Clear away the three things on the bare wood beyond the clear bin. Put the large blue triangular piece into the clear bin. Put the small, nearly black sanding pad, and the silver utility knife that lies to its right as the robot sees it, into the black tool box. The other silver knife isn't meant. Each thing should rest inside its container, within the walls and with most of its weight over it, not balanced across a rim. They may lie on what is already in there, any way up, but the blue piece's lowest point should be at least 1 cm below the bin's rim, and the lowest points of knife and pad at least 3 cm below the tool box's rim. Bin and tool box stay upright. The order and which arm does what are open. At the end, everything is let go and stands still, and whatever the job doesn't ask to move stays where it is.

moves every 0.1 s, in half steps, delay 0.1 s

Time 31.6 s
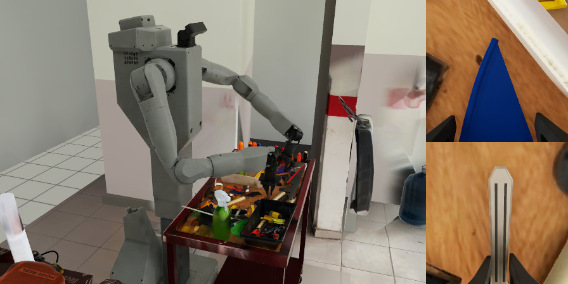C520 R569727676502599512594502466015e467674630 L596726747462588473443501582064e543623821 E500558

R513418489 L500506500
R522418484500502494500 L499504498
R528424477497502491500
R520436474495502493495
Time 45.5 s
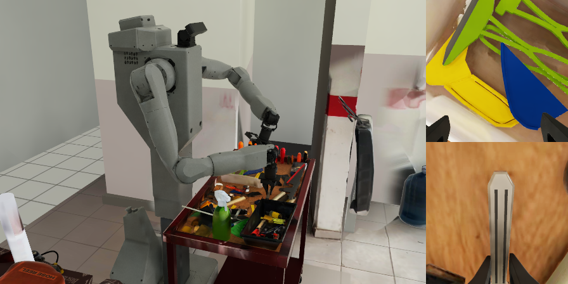C520 R570727677501600502595500468015e468676638 L559698733467594488479505598074e536614834 E500558

L504494501
L504494501
L504494501
L503494501
L502496499
hold
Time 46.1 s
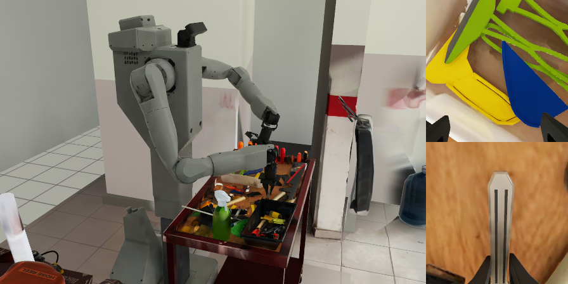C520 R570727677501600502595500468015e468676638 L560698732467594488479506598074e537613834 E500558

hold
R500492500
R500488500
R500486500
R503484497
R503488497
R502492495
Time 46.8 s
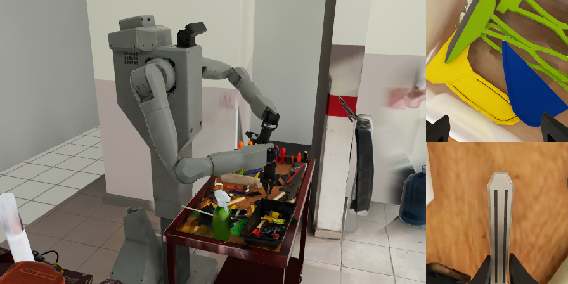C520 R569726678500600503595501468015e468676638 L560697732467594488479506598074e537613834 E500558

R504492494
R504494494
R505494496
R503494497
R503494497
R503494497
R501496497
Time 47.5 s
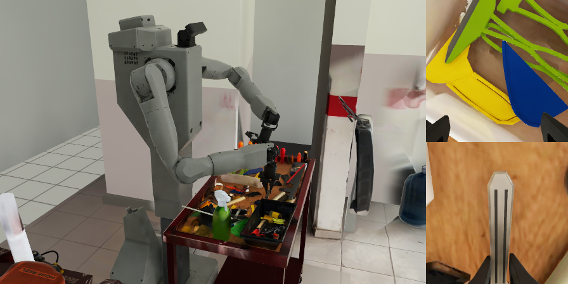C520 R569725678500600503595501468015e468676638 L560697732468594488479506598074e537613834 E500558

hold
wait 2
R506470498502500499490 L498498501500500500482
R510440498506500498490 L500498500500500500482
R518422496509498495490 L500498500500500500492
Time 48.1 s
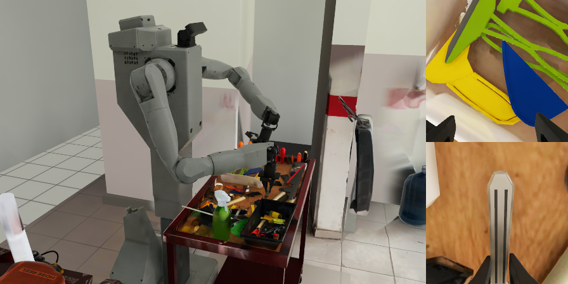C520 R569723678499600504595502468015e468676637 L560697732468594488479506598060e537613834 E500558

R521418493509500495490
R516426490507500495490
R510434475505500496490 L514498486501504497500
R505440462506500498490 L530498470502510495500
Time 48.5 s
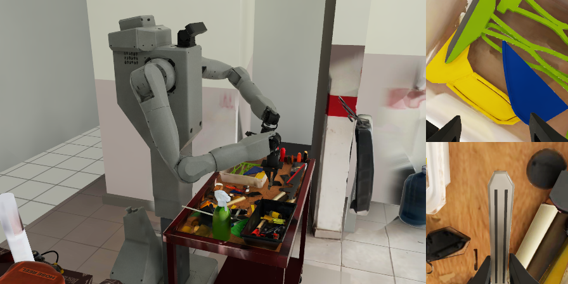C520 R572708677502600509595501469015e471673632 L560698732468594488479505598055e537614833 E500558

R505444449506502498490 L536496459502514493500
R503462427499502498490 L541494447501516491500
R497480420 L547496443500518489500
R491492420 L552496439502520489500
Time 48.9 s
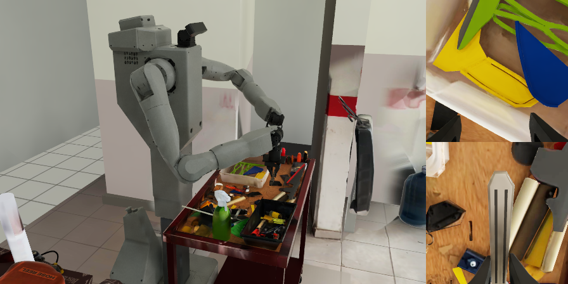C520 R573698667504599512595500468015e473668620 L568697725472596492488505599055e542616826 E500558

R489500453e490476448 L530496459502512493500
R488502455496500501490e491472444 L530496459500512494500
R490498438 L542498457502516493500
R496490418 L552500443503518490500
